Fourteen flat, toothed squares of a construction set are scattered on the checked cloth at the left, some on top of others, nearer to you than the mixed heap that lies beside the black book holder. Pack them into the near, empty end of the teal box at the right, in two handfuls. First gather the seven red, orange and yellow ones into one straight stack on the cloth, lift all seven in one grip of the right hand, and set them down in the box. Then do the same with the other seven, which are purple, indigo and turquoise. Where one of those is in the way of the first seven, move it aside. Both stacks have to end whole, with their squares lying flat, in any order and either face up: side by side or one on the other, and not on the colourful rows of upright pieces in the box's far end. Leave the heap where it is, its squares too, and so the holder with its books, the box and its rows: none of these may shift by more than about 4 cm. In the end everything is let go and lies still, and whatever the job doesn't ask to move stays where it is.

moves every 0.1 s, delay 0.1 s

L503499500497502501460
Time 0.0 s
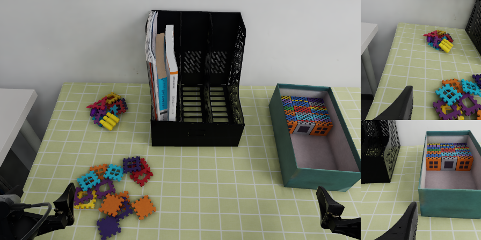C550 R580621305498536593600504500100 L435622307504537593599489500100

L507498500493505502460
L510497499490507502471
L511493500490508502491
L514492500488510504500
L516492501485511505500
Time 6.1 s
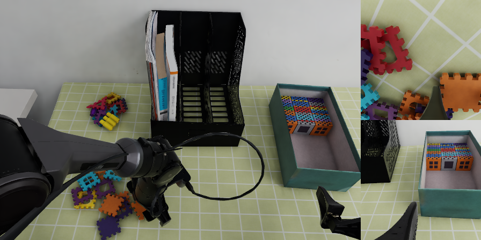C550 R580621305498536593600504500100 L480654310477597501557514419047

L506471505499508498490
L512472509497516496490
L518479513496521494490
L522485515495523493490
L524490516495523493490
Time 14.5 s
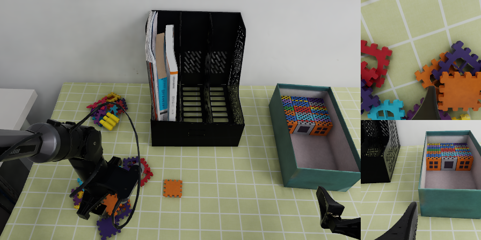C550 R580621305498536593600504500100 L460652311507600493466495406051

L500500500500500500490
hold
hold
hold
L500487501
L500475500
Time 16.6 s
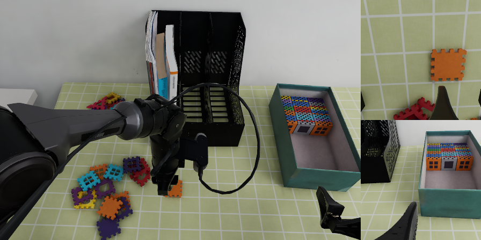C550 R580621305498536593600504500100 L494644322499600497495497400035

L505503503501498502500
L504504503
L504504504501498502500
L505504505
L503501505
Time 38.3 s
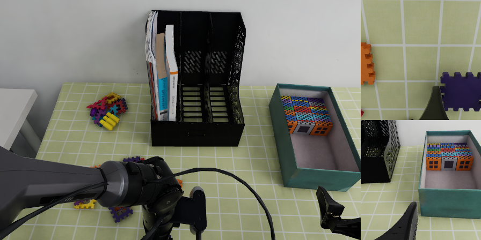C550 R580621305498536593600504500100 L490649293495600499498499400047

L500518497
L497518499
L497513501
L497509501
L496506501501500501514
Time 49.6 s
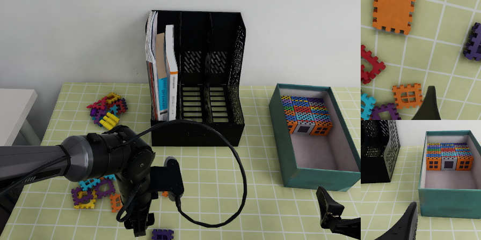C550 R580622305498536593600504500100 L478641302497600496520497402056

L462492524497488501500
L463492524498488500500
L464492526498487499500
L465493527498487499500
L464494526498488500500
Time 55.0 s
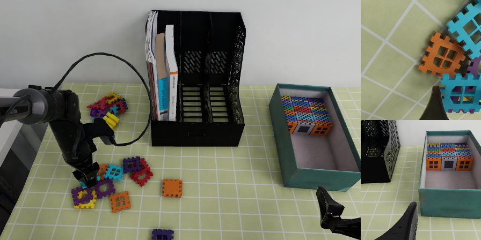C550 R580622305498536593600504500100 L446648326502599483559485420047

L532486474502513501490
L533491472502513501490
L534493472502513501490
L534494474503513501490
L534494476504513500490
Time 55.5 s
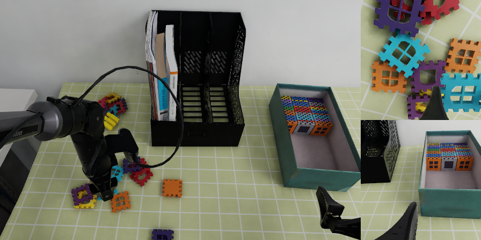C550 R580622305498536593600504500100 L458644316499599486543488411047

L534495476505513500490
L534495477505513500490
L534496477505513500490
L534497478505513500490
L533498478505513500490
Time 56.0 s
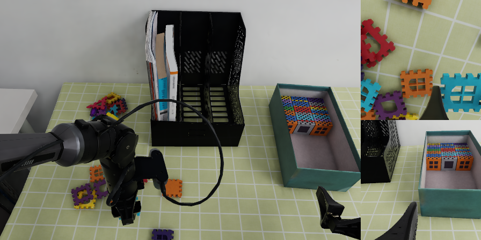C550 R580622305498536593600504500100 L472643305497599489525490404047

L532498480505513500490
L523497488505509500490
L520498491504507500490
L519499493504506500490
L519499493504506500490
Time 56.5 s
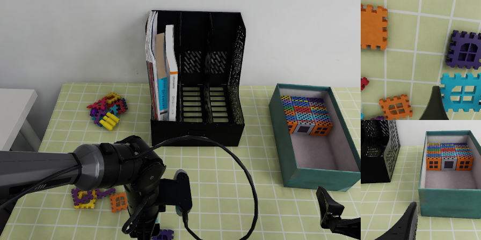C550 R580622305498536593600504500100 L484643295495600494508494400047

L517499495504506499490
L513498497503505499490
L510500499503503499490
L509502501503502500490
L509504501503502500490
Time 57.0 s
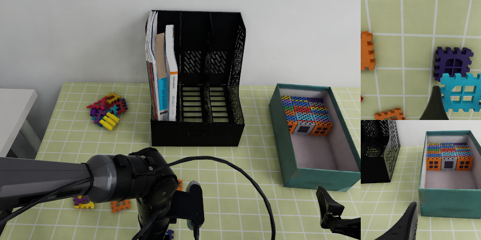C550 R580622305498536593600504500100 L488644292495600496501496400047

L508504501503503500490
L508503501502503499490
L507502502502502499490
L505501503
L504499503
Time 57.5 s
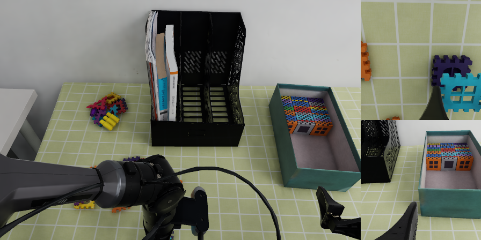C550 R580622305498536593600504500100 L490646291494600497499497400047

L504498503
L503498503
L503498503
L502498503
L502499502
L501499502
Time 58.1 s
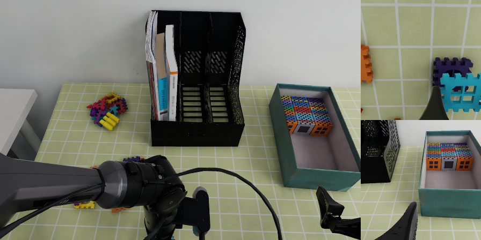C550 R580622305498536593600504500100 L491646291495600498498498400047

hold
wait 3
L498509500
L496517500
L496520500
L495520499
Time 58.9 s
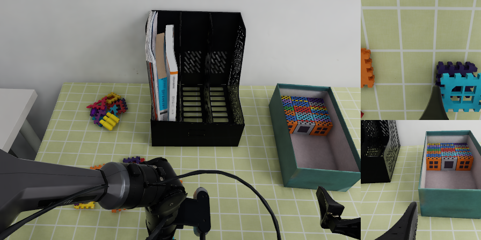C550 R580622305498536593600504500100 L492648292496600499498499400047

L496513499
L497509499
L497505499499500500514
L496503498
L496502498
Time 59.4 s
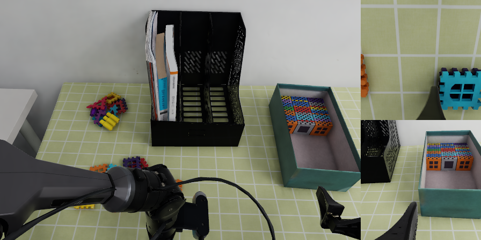C550 R580622305498536593600504500100 L491653292496600499498499400050

L496502498499500501491
L496502499499500501491
L496502499499500501495
L497501499
hold
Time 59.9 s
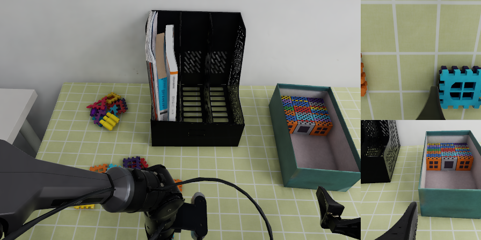C550 R580622305498536593600504500100 L491653292495600499498499400051

hold
L500489499500500500506
L500478499500500500506
L492470505500496500500
L483467510500493500500
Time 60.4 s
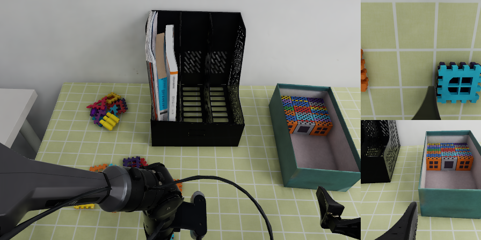C550 R580622305498536593600504500100 L490652291495600499497499400056

L472473515500490500500
L467478517500490500500
L463485518500491500500
L460489518500491501500
L460491518500491501500
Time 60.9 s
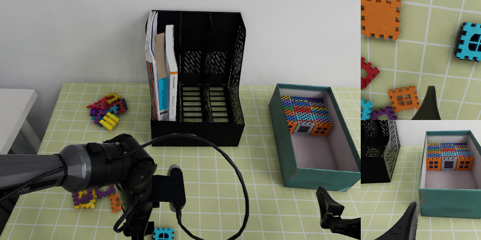C550 R580622305498536593600504500100 L480642298496600499510499401056

L460492518500491500500
L460493517500491500500
L460495517499491500500
L461496517499491501500
L461496517499491501500
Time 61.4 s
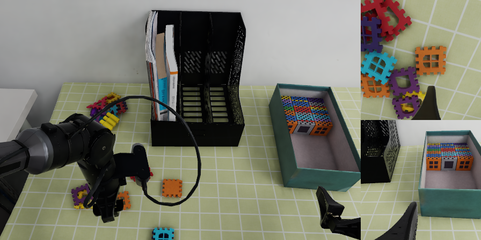C550 R580622305498536593600504500100 L463639308497600498526499403056

L462497517500491500500
L465497516500492500500
L475497512500495500500
L480499511500496500500
L483500510500496500500
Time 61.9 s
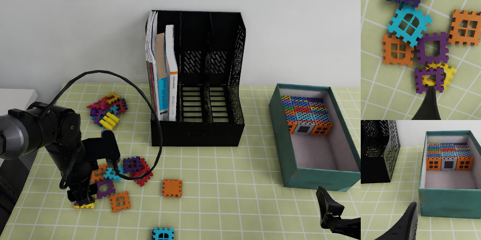C550 R580622305498536593600504500100 L449639314497600497538499407056

L484500510500496500500
L487499510500497500500
L490499509500498500500
L492499508501498500500
L495501506
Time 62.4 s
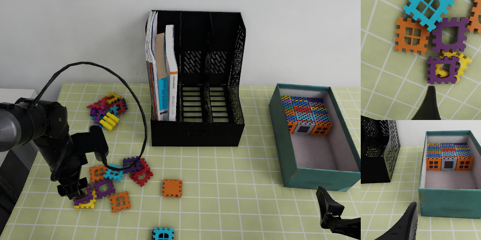C550 R580622305498536593600504500100 L443640317497600496542498409056

L496503506
L497506505
L498506504
L499504503
L499502501
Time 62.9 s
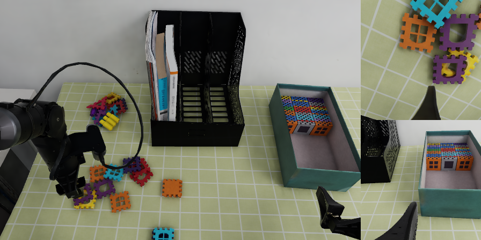C550 R580622305498536593600504500100 L441641318497600496543498410056

hold
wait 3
L501515500
L502530500
L502527500
L502523501
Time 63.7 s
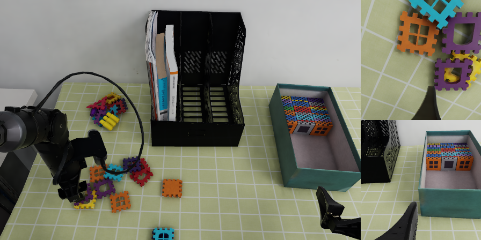C550 R580622305498536593600504500100 L441646318497600496543498410056

L502520502
L502516501
L502512501
L502506501
L503503500
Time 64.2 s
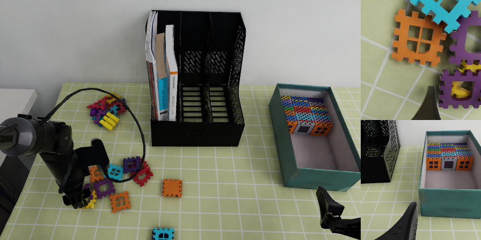C550 R580622305498536593600504500100 L441654318497600497544498410056

L503501500
L502501500
L502501499
L503500499
L502500499
hold
L501500500500500500479
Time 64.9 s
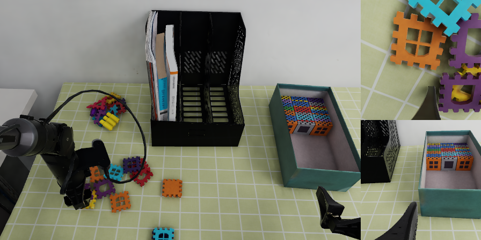C550 R580622305498536593600504500100 L441655318497600497543498410056

L501500500500500500479
L500500500500500500489
L500500500500500500489
L500500500500500500489
L500487500
L500475500
L510469496500503500490
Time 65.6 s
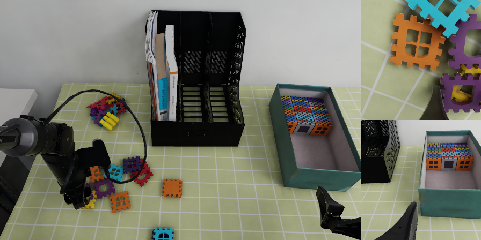C550 R580622305498536593600504500100 L442654318497600497543499410047

L519469490499506500490
L529476484499509500490
L534481482500509500490
L537486481500509500490
L537489480500508500490
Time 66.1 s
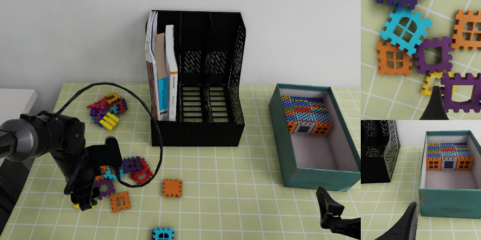C550 R580622305498536593600504500100 L451645313497600497532498405047

L537491480500508501490
L538492480500508500490
L538493481500508500490
L538493482501509500490
L538494482501509500490
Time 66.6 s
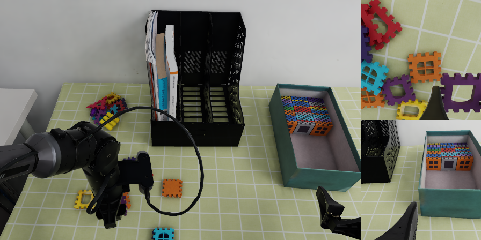C550 R580622305498536593600504500100 L467643304496600498519498402047

L538496481500509501490
L536497481500508501490
L533498483500507501490
L524498488500505501490
L520499491500505501490
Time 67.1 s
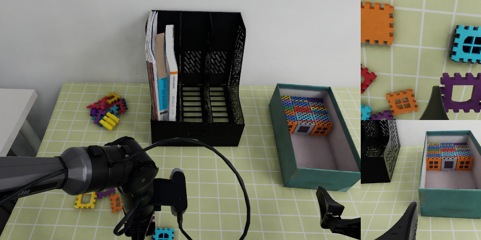C550 R580622305498536593600504500100 L482642296497600499506499400047

L517500493500504501490
L515500493500504501490
L513500495501503501490
L511499496
L509499497501502501490
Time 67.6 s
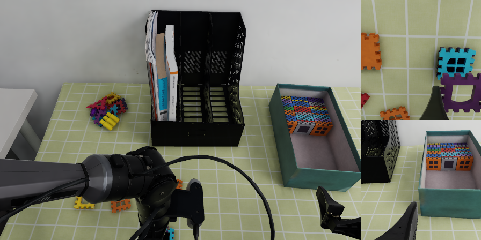C550 R580622305498536593600504500100 L489643293496600498500498400047

L506499500
L504501501
L502504502
L502506502
L502505502
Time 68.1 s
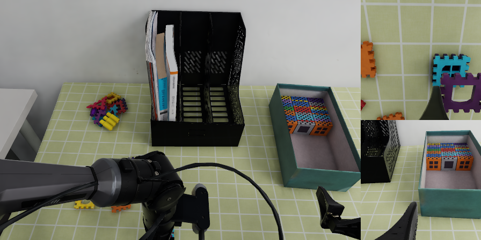C550 R580622305498536593600504500100 L491644291495600498498498400047

L501503503
L500501503
L500500502
L500500502
L500500502
L500500502
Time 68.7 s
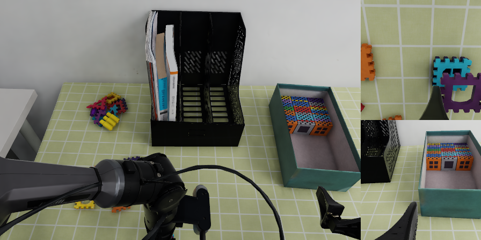C550 R580622305498536593600504500100 L491645291495600498499498400047

L500500502
hold
hold
hold
L499508501
L498517501
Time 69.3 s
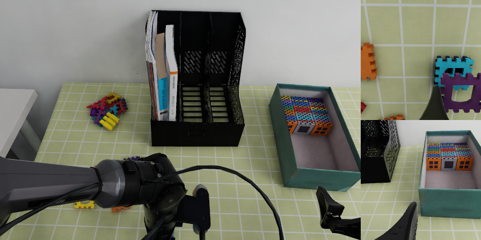C550 R580622305498536593600504500100 L491645292495600499498499400047

L498520501
L498519501
L499512501
L499507500
L498503500499501500514
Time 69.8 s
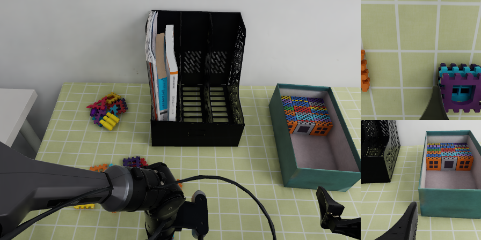C550 R580622305498536593600504500100 L491652292495600499498499400047

L498502500
L498501500
L498501500499500500491
L498500500499500500491
L498500500499499500495
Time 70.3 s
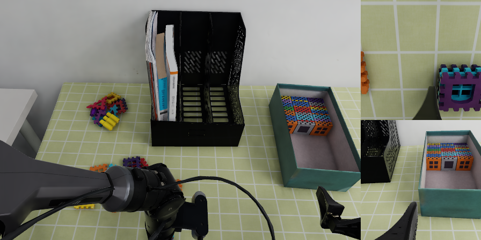C550 R580622305498536593600504500100 L491652292495600499497499400053

hold
hold
hold
L500489499500500500506
L500478500500500500506
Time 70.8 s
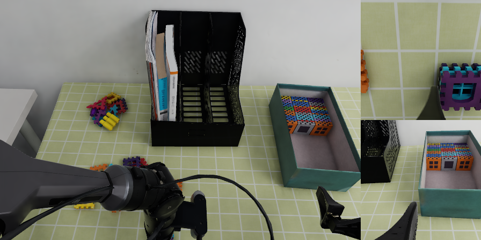C550 R580622305498536593600504500100 L490652292495600498498498400051

L492471507500497500500
L484469515500493500500
L475476523500490500500
L471482526501490500500
L469488528501490500500
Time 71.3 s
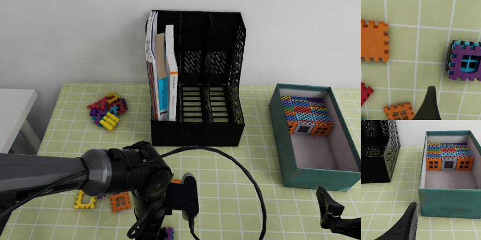C550 R580622305498536593600504500100 L485643297495600498506498400055

L468491527500490500500
L467495526500491501500
L470496523500492501500
L476497517500494501500
L480499513500495501500
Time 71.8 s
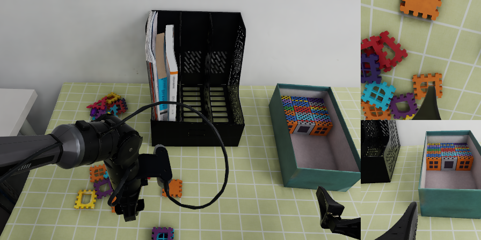C550 R580622305498536593600504500100 L473641309496600498521499402055

L483500511500496501500
L485501510500496500500
L488502509500497500500
L490502507
L492502506500498501500
